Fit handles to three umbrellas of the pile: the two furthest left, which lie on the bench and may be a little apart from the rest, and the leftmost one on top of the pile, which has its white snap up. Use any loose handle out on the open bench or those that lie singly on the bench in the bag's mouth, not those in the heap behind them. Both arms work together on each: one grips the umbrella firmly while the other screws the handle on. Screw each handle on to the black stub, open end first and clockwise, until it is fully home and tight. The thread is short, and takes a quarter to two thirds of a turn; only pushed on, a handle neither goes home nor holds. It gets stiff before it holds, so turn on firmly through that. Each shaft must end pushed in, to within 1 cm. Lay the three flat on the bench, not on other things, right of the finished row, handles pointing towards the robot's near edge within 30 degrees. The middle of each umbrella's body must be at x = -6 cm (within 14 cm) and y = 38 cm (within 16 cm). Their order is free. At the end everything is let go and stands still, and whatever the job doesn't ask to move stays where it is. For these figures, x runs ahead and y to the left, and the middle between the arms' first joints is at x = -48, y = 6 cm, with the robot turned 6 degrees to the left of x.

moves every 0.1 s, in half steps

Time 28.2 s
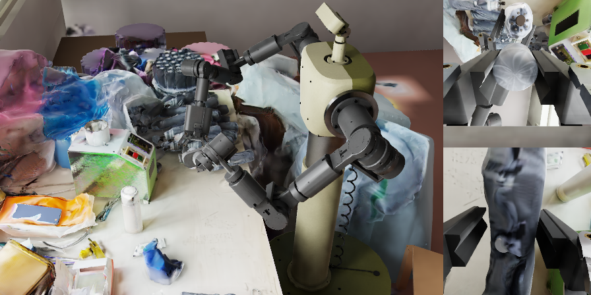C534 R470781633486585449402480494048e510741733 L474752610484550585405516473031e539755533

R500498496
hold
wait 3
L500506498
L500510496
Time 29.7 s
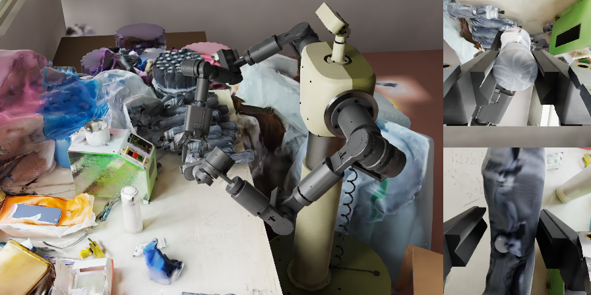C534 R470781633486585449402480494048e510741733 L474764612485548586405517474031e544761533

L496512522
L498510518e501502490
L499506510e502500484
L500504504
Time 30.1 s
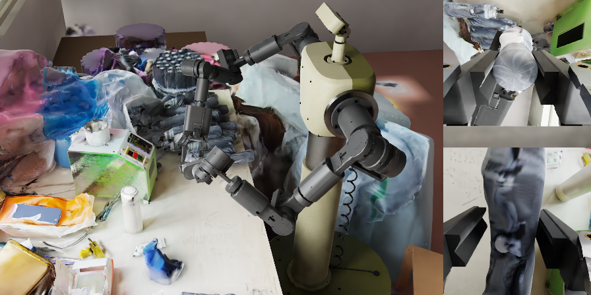C534 R470781634485585449402480495048e510741733 L473766615485548586405517474031e545761533

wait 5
L500500502
hold
hold
hold
L500504504
L499504506
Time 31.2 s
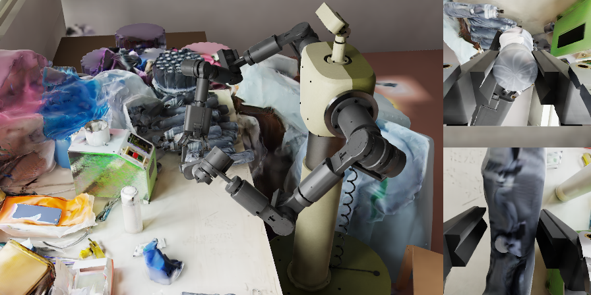C534 R470781633485585449402480494048e510741733 L473767616485548586405517474031e545761533

L500502504494522540490
L500502504487544579490
L500502502486548585490
L500500500486548587490
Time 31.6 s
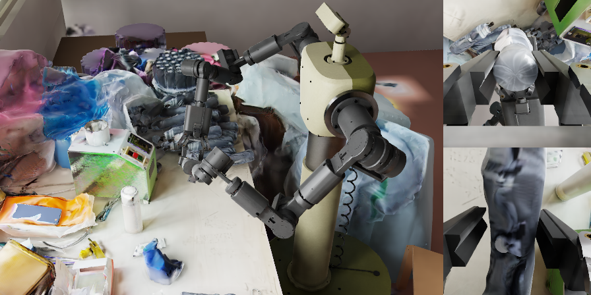C534 R470781634485585450402480495048e510741733 L473767616485548587409460506031e545760529

L500500500484548587490
L500502500484548585490
L500500500484548587490
L500500500486548587490
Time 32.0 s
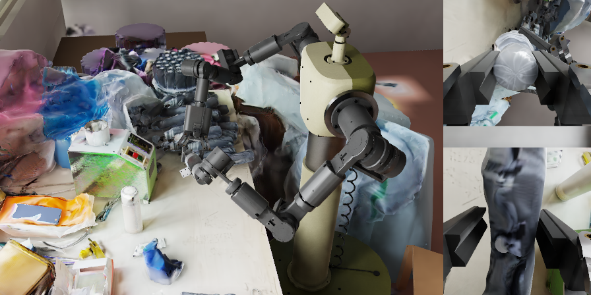C534 R470781634485585449402480495048e510741733 L473767617485548587464416540031e544759524

L500500500486550585490
L500500500484548585490
L500500500484548587490
L500500500500500500490
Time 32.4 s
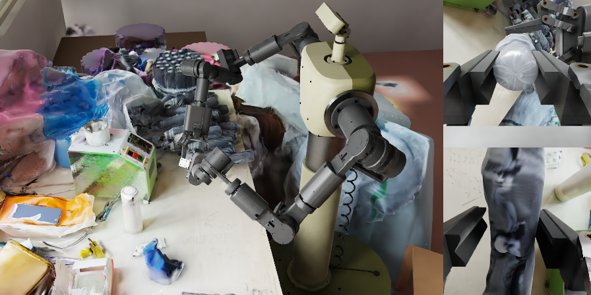C534 R470781633485585449402480495048e510741733 L473767617486548587524417550031e544758521

L500500500500500500490
L500500500494518532490
L500500500499506510490
hold
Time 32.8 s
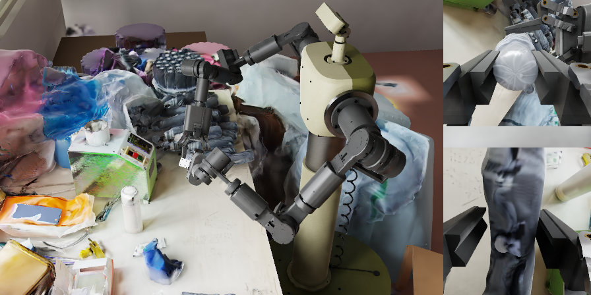C534 R470781633485585449402480495048e510741733 L473767617486548587531419550031e544758521

hold
L500500500496508514490
L500500500495514528490
L500500502495516530490
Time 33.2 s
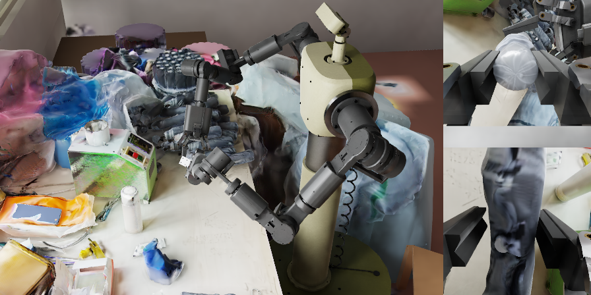C534 R470781633485585449402480495048e510741733 L473767617486548587543424549031e544757520

L500502502494518532490
L500502502494518532490
L500500502494518532490
L500500500495518530490
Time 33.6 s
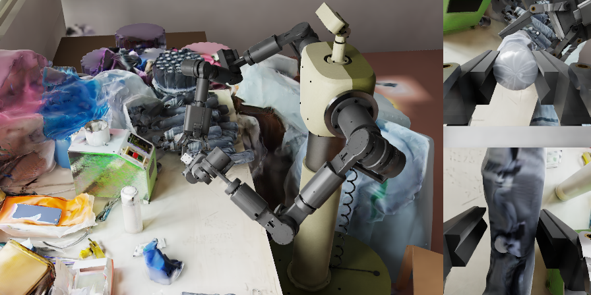C534 R469781634485585450402480495048e510741733 L472767617486548586565439545031e543757520

L500500500494518532490
L500500500494518532490
L500500500494518532490
L502500502496518532490
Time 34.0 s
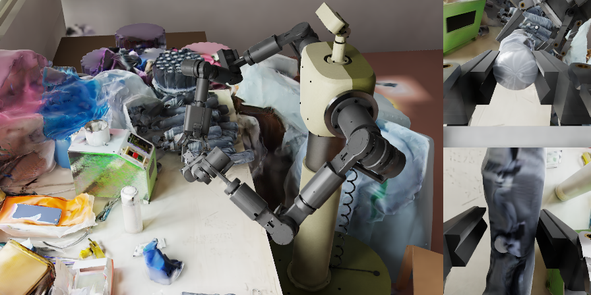C534 R469781634485585449402480495048e510741733 L472767617486548586582456537031e543756519

L500500502496518532490
L500500500494518532490
L500500500494518532490
L500502500494518536490
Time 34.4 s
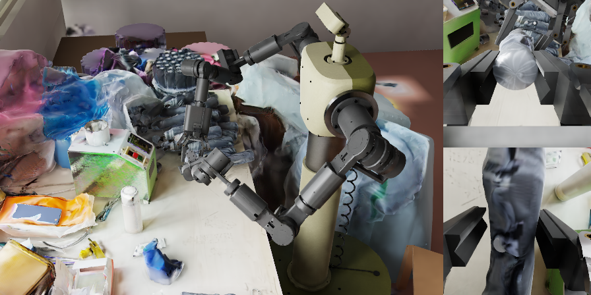C534 R469781634485585449402480495048e510741733 L472767617486548587593475528031e543756518

L500500500500500500490
L500500500500500500490
L500500500499504510490
L500500500499502506490
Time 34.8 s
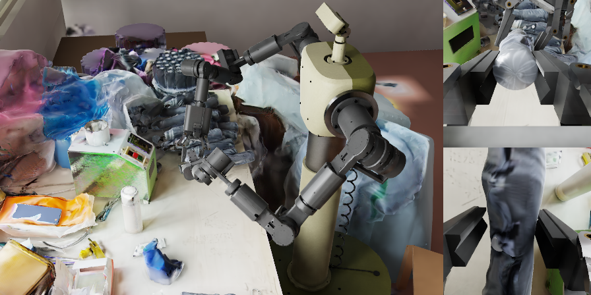C534 R469781634485585449402480495048e510741733 L473767617486548586594479527031e543756518

hold
hold
L500500500500502502519
L500500500500502502519
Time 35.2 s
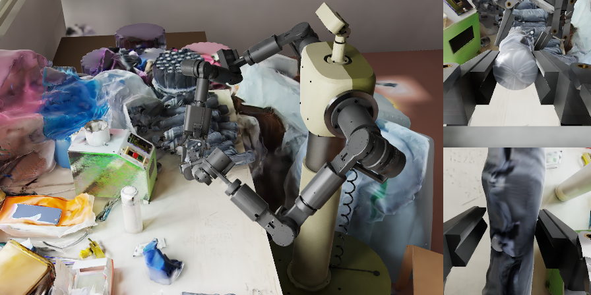C534 R470781633485585449402480495048e510741733 L473767617486548586594480526037e544757518

L500500500500502502517
L500500500500500498506
hold
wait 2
L501494490
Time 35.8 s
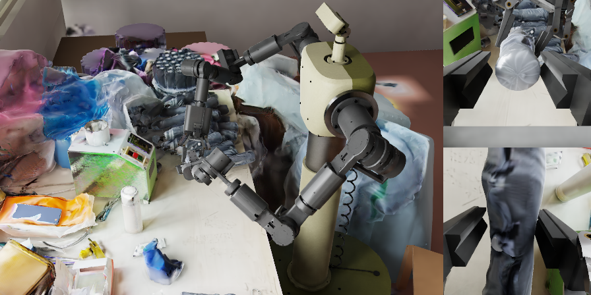C534 R470781633485585449402480495048e510741733 L473767617486548587595481526047e544756517

L504488480
L507476457500500500513
L509466437500500500512
R500500498501492506490 L509472439501494492516
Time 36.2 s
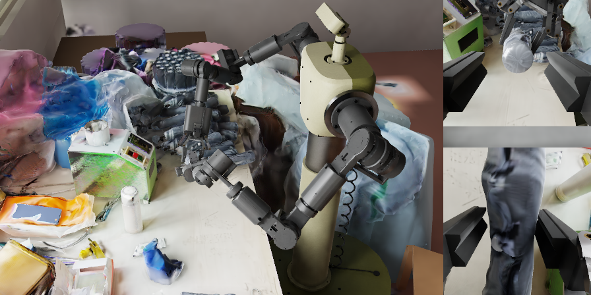C534 R470781633485585449403479493048e509740733 L474761607486548587594479527059e544755512

R502500496501486510490 L508480447502492486510
R503502492506468521490 L501502470503484472508
R505504489509452529490 L495522491507474457500
R510504479510442535490 L496530498507474455500
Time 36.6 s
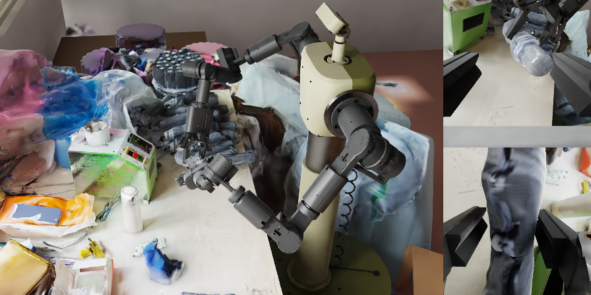C534 R471781631485585449415463464048e509739732 L474763601486549586581455539066e546755509

R513506471511436542490 L496530498507474455500
R519510460511434542490 L494528495507474455505
R524512450512434540490 L494530497507474455505
R527512443512434540490 L494528497507474455506
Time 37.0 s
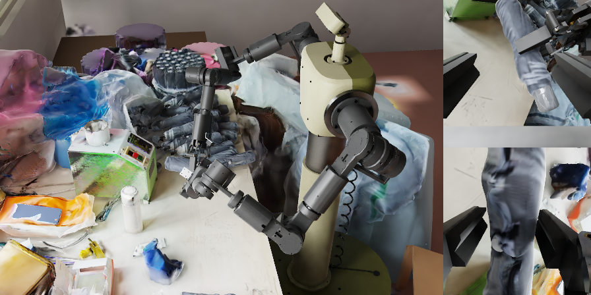C534 R475784622485585449460447425048e508736728 L473769600486549586550429549070e547757510

R529514439511434542490 L496528498507474455500
R526512445510442537490 L495530506504478462505
R524512450508448533490 L494532515504482468500
R516508468506466521490 L492532533504490480500e498514536
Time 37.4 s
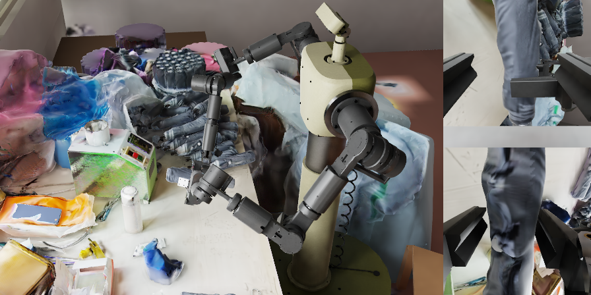C534 R481786611485584448509449415048e508734721 L472776603486550585520417552073e548759513

R508502485503484510490 L490534549501496492500e495516546
R503500492502492504490 L490534555
L490532555
L494522540
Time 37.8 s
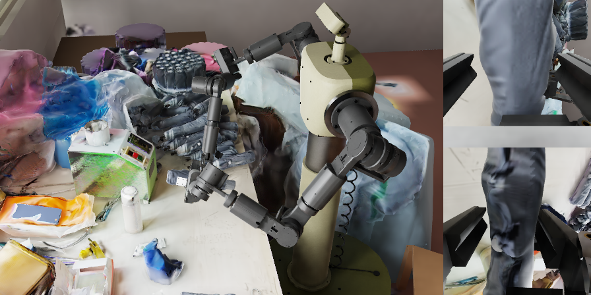C534 R481787609485584448515450414048e508733720 L470783614486550585517416552073e547761522

L497512524
L499506510
hold
L500500500500500500460
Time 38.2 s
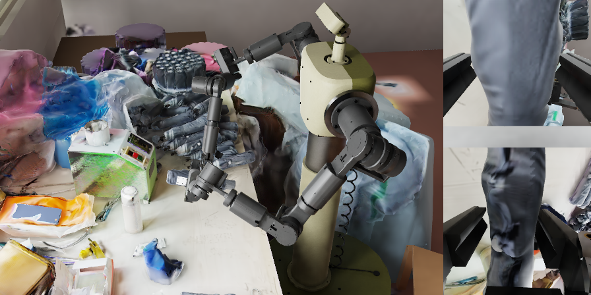C534 R481787609485584448515450414048e508733720 L470784616486550585517416552068e547761523

L500500500500500500460
L500500500500500500460
L500500500500500500460
L500500500500500500460
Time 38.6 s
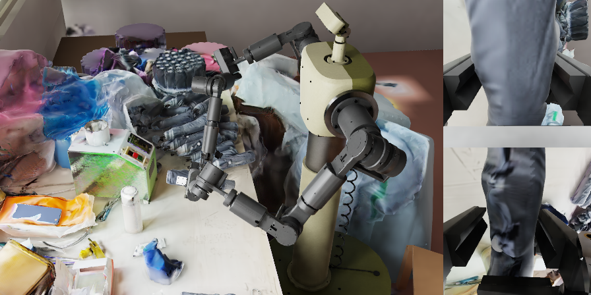C534 R481787610485585449515451414048e508733720 L470784616486550585517416552053e547761523

L500500500500500500460
hold
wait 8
R500498502500500500514
R500498502500500500506
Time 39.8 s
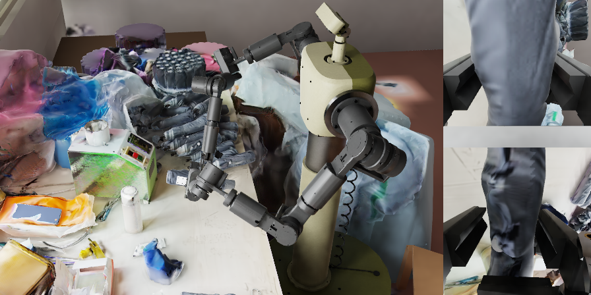C534 R481787610485584449515451414050e507733720 L470784616486550585517416552053e547761523

R503480512500500500525
R507462525500502500521
R505444543500506500515 L501502494
R505436561500508498505 L504504486496500500490
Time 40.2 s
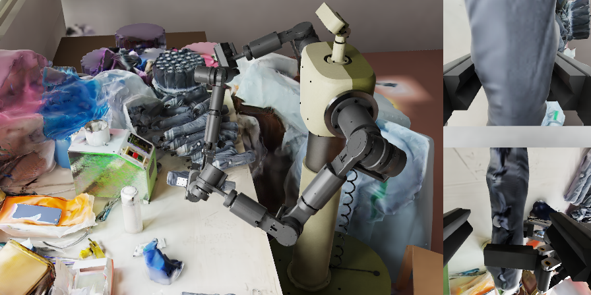C534 R483776615484584448514449415072e506730726 L470785615486551585517417553053e547761522

R482462589497530490500 L511512457482498496490
R461492610494550483500 L516520427472498495490
R454506622494558483494 L521528400462498494490
R452512625494562481494 L527532382455496491490
